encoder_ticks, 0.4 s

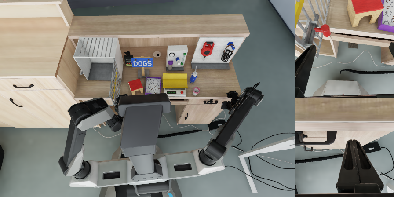R joints -45 155 -50 -61 32 -27, 342 -586 -36, 72 -7 -69, -9 -100 1, 0. L joints -57 123 -39 -43 50 -36, 307 72 160, 85 2 -53, 4 -100 4, 101. Camera -109 -16 997, 46 -3 -89, -10 -100 -2
1539,3808,1474,1356,2408,1739,0,1402,3443,1610,1564,2622,1639,101

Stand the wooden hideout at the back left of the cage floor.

1534,3814,1477,1359,2410,1738,0,1411,3572,1412,1658,2661,1603,102
